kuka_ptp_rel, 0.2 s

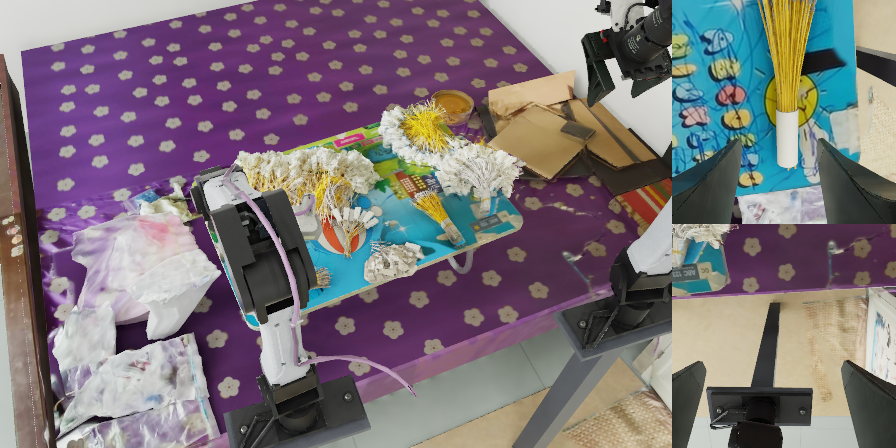R joints -11 86 110 -88 -6 -10, 274 -354 302, 43 2 -90, 0 -100 -2, 87. L joints 6 91 58 -62 30 100, 253 286 62, -2 -50 -87, -100 3 0, 47. Camera -376 360 977, 60 -19 -78, -30 -95 0

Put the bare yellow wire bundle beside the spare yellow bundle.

L: PTP_REL {A1 -0.14, A2 0.90, A3 -2.57, A4 3.47, A5 0.01, A6 -0.16}
L: GRIP(46.4)
